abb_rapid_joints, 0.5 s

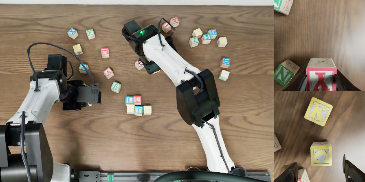R joints 31 140 122 -72 19 98, 436 -50 65, 17 -28 -95, -91 -41 -4, 52. L joints 3 93 55 -49 20 94, 280 210 75, 7 -33 -94, -100 0 -7, 30. Camera 24 36 911, 33 -2 -94, 0 -100 2
T_ROB_R: MoveAbsJ [31.2,140.3,122.5,-71.8,18.7,97.6], vmax, fine, tool0;
T_ROB_R: g_MoveTo 52.1;
T_ROB_L: MoveAbsJ [3.2,92.8,54.9,-48.8,20.1,93.8], vmax, fine, tool0;
T_ROB_L: g_MoveTo 29.5;

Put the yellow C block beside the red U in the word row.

T_ROB_R: MoveAbsJ [30.8,140.4,122.7,-72.1,19.7,97.7], vmax, fine, tool0;
T_ROB_R: g_MoveTo 52.3;
T_ROB_L: MoveAbsJ [3.4,92.3,54.8,-48.7,19.9,93.5], vmax, fine, tool0;
T_ROB_L: g_MoveTo 23.1;
